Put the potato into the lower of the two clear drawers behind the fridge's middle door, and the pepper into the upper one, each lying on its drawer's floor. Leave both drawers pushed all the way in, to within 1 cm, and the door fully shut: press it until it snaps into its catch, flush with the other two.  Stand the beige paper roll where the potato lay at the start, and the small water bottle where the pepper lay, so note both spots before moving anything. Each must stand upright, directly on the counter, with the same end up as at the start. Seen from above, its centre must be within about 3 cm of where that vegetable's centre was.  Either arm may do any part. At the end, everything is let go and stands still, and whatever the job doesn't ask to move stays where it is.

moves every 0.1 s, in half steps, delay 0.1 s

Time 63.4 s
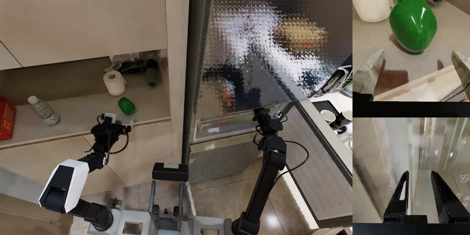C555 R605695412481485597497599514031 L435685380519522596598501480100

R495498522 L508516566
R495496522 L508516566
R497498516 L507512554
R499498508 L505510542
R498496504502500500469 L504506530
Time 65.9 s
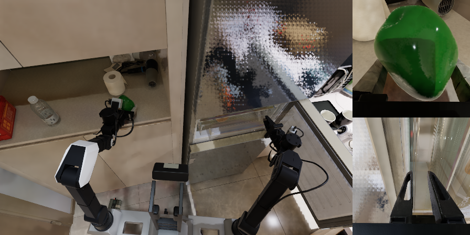C555 R612694382480502598501600498021 L438685398518524595598501481080

R517502425494500498490 L500486498
R511502451 L500492498
R509502455496502500490 L500492498
R511502455 L500494498
R511502449496502500490 L500494498
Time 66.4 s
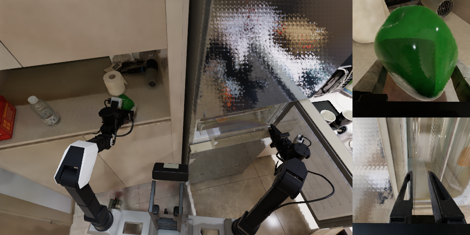C555 R615694370479505598501600495021 L438683398519523595598501481080

R508502467 L500496500
R506502474
R506502474498502500490
R506502472
R506502476496502500490
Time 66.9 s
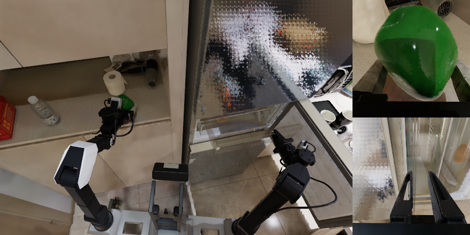C555 R616694363480506598502600494022 L438683398519523596598501481080

R503502484
R503502484
R505502482
R505502478
R505502480
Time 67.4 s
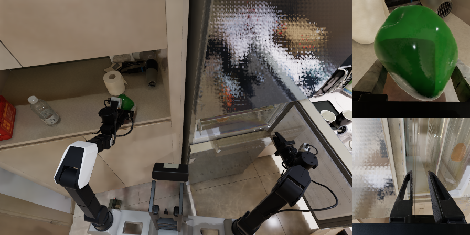C555 R617694361480508598502600492022 L438683398519523596598501481080

R503502486
R501502492
R502502494
R502502494
R502502494
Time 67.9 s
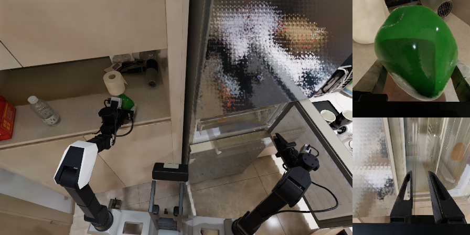C555 R617694359480508598502600492022 L438683398519523596598501481080

R500502496
hold
hold
hold
R500502500498500500517 L523496487505506510490
R500502498498500500517 L546492471509514521490
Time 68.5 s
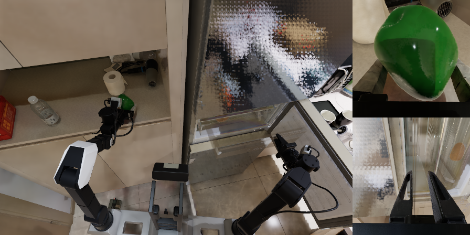C555 R617694358481508598502600492022 L438682398518522596598502481080

R496502472498500500514 L566490462512520525490
R493498448500502498500 L568492462510520525490
R478498439498506496500 L568494462510520525490
R462500444496508496500 L568492460512520525490
R447500453494508496500 L568492460513520523490
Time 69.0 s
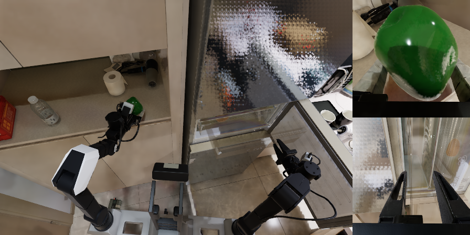C555 R615695349483510598502599490037 L451679390527518595592526469080

R441502460494508496500 L568494462513520523490
R436498466494506496540 L566494462514518525490
R430494470494506496540 L566494460514518525490
R428486474496504496540 L568492460513518523490
R426480477496500496531 L568492460515518523490
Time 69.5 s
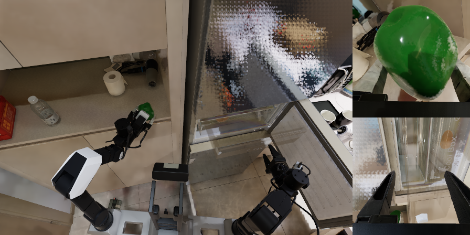C555 R601696340491517598502599483076 L466677382537513592578549462080

R429474480498498496519 L568494460515518523490
R429466482500496496507 L566496460515518523490
R433454486502492494500 L566496462515518523490
R435450488502490496500 L568498462515518523490
R437442490504488496500 L566498462515516521490
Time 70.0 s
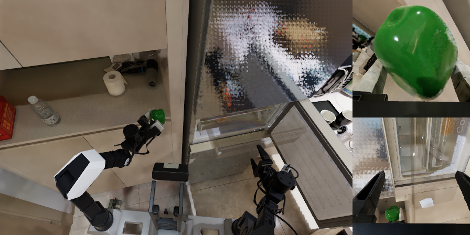C555 R585691335491521597503598479101 L481674373547508588561569461080

R435438490504486496500 L562496464515514519490
R451448493504488498500 L545496475511510513490
R449448491504486498500 L543498475511510511490
R447446491502486498500 L544496473515512515490
R443444492504482498500 L546498473513512513490
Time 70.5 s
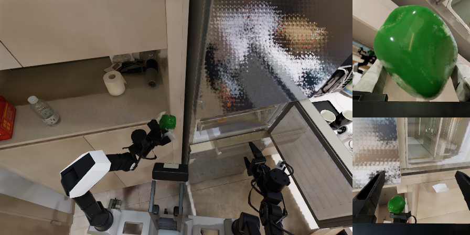C555 R573681334484522596507598479101 L492673367554505584546582466080

R443444490506482500500 L550498473513512515490
R439446488504482500500 L556496468517512519490
R451458489502482500500 L542498473513510511490
R449460489502480500500 L541498475511510509490
R449462489500484498500 L545498475515510515490
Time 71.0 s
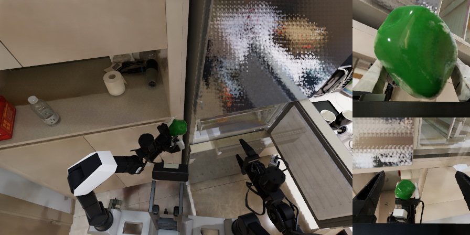C555 R562670331474520594510598482101 L502672361560502580533590473080

R429460482500476500500 L546496473515510513490
R423466481500474500500 L541500475511508509490
R421474479500474498500 L529500482508506507490
R421478479498476498500 L525498484506506508490
R427484481498478498500 L517500489504504506490
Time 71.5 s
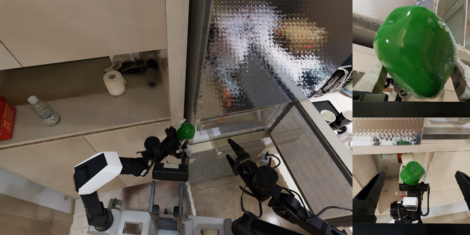C555 R549663328462520590513598484101 L510671356565499576524595480080

R435490484498480498500 L515500491
R449494487498486498500 L512504493502502504490
R472494494498492498500 L508504494
R476496498500492498500 L508506494
R476496502 L508504494
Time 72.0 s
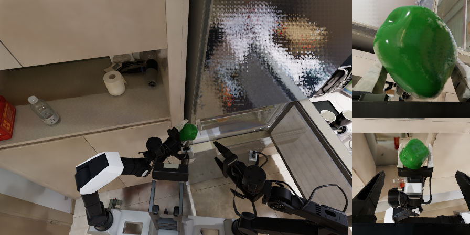C555 R536662324450523584517597484101 L512670355566499575522596483080

R474498502500496500500 L508504494502502504490
R476500502500494498500 L508504496
R480498501 L506502496
R482496501500496500500 L508502496
R482496501 L506502496
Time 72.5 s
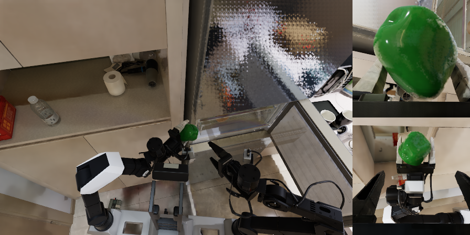C555 R532663324448524582519597484101 L513670355566499575521596483080

R486494501 L506504496
R490494501 L506504496502502504490
R494494500 L508504494
R496494500 L506504496
R498494500 L504502496
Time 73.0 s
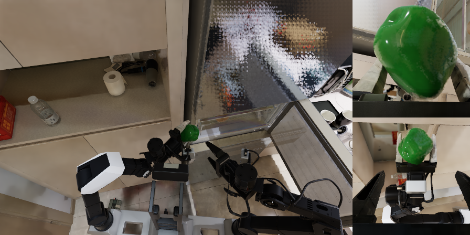C555 R530663325447524581519597484101 L514670354566499575520597484079

R498494500
R498496500
hold
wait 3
R483508521
R465514542
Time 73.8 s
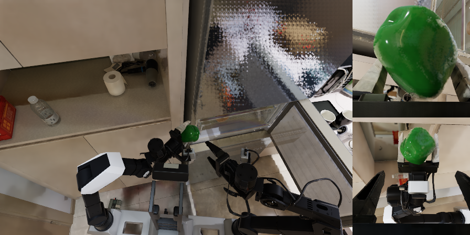C555 R529662325446523581518597484101 L514670354567499575520597484079

R455524557
R456530559
R460528559
R462526561
R469520552
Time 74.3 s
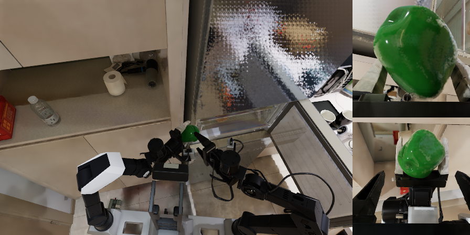C555 R519666337446523581518597485101 L514670354567499575520597484079

R477514542
R484508529
R489504523
R491504517
R493504514
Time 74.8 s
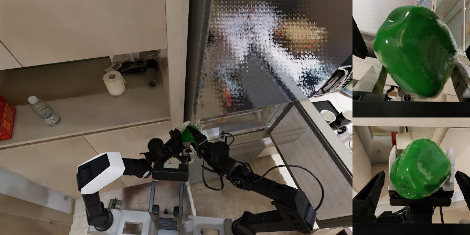C555 R514669345447524581519597484101 L514670354567499575520597484079

R497502508
R500500504
R502498502500498500460
R500498502500498500460
R502498502500500500460
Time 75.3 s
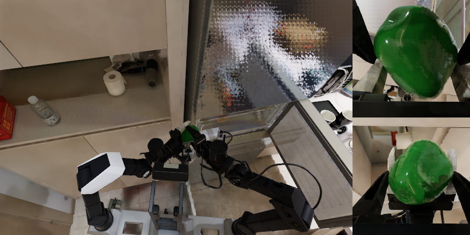C555 R513669346446524581519597484085 L514670354567498575520597484079

R502498502500502500460
R502498502500500500460
R502498502500500500460
L500500500500502500520
L500500500500502500520
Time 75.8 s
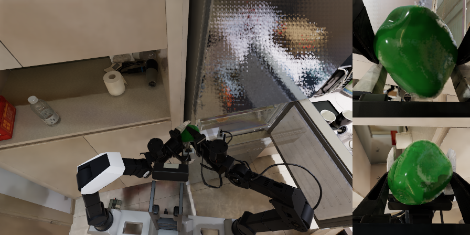C555 R513669346446524581519597484081 L514670354566498575520597485080

L500500500500500500517
L500500502
R528498500499498492490 L479500483
R554496503499494482490 L458502465
R565494506498492472490 L437498460498498496500
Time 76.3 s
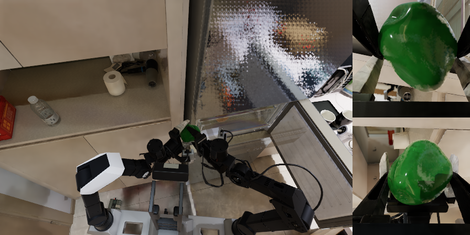C555 R515671347446528579525595483081 L512671352567499575519597484098

R559488508500492466490 L430494468497494490500
R549496511498490464490 L427496487495490488500
R543500511498490464490 L428500501491490487500
R545502513500490462490 L427498519491488485500
R545506515500488462490 L426498533491484485500
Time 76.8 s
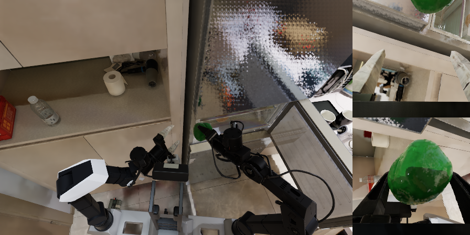C555 R528670348450544575554583486081 L497670347562497578528594481098

R549510519498490462490 L431498542491484485500
R553510521498492462490 L435498546489484483500
R557510520498490462490 L435498550489482483500
R562510522498490464490 L437498550489482483500
R564512524496490464490 L437498550487482481500
